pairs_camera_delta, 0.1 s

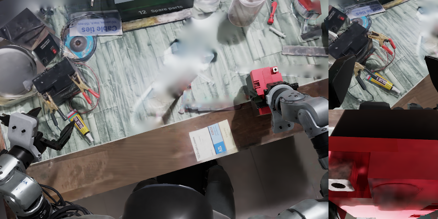R 263 -54 782, -3 -28 96, -98 21 3, 69. L -248 19 686, 36 -66 66, 92 36 -14, 82. Camera 864, -5 -13 -99

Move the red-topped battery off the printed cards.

R: position x=-21 y=-5 z=-1 rotation rx=+0.3 ry=+0.5 rz=+7.2 grip=-40 | L: position x=+0 y=+0 z=+0
